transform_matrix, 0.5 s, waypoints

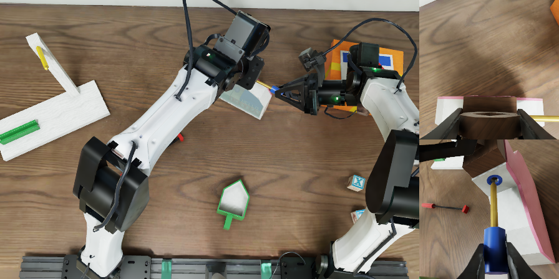R 403 -147 155, 20 88 -43, 75 -42 -51, 16. L 451 -57 199, 54 -30 -78, -49 -87 0, 40. Camera 27 30 892, 33 -1 -95, 1 -100 2
right matrix: 0.629 0.751 0.201 0.403 0.218 -0.418 0.882 -0.147 0.747 -0.511 -0.426 0.155; gripper: 0.016
left matrix: 0.684 -0.489 0.542 0.451 -0.386 -0.873 -0.300 -0.057 0.620 -0.004 -0.785 0.199; gripper: 0.040

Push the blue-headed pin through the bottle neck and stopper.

right matrix: 0.624 0.754 0.205 0.412 0.219 -0.421 0.880 -0.134 0.751 -0.504 -0.427 0.155; gripper: 0.000
left gripper: 0.000
